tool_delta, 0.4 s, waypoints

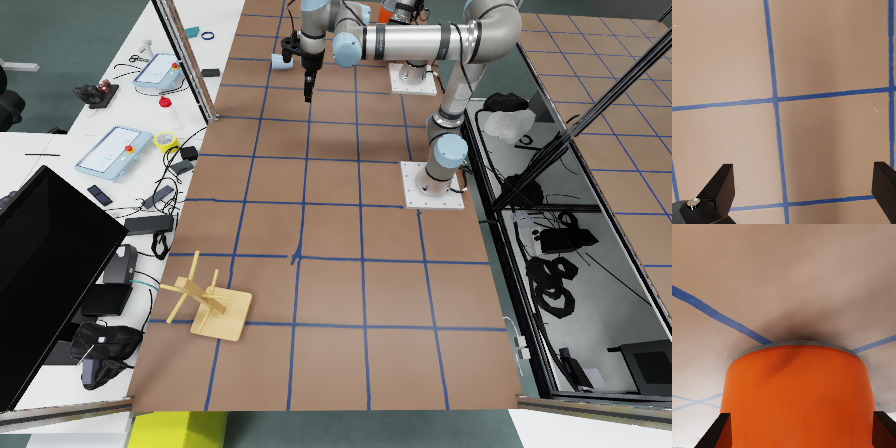R 450 928 1932, -48 67 -57, 76 1 -65, 88. L -62 693 916, -9 100 1, 8 0 100, 89. Camera 1010, 4 88 48, 100 -5 0

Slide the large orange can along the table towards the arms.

R488502513500500501500
